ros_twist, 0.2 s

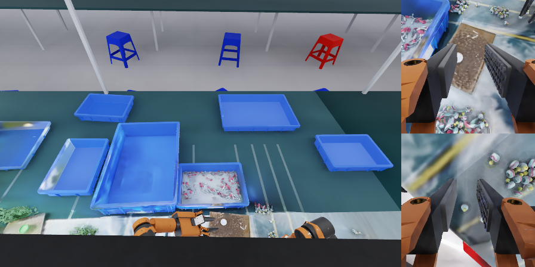R 200 -303 49, 0 0 -100, 80 -60 0, 23. L 300 -65 143, 22 -71 -67, -95 -31 1, 31. Base. Camera 52 -2 971, 67 -1 -74, 1 -100 2

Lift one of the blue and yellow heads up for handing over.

right_twist: {linear: {x: -0.011, y: -0.002, z: 0.002}, angular: {x: 0.01, y: 0.00, z: 1.12}}
right_gripper: {position: 0.024}
left_twist: {linear: {x: 0.000, y: 0.000, z: 0.000}, angular: {x: 0.00, y: 0.00, z: 0.00}}
left_gripper: {position: 0.030}
cmd_vel: {linear: {x: 0.000, y: 0.000}, angular: {z: 0.00}}
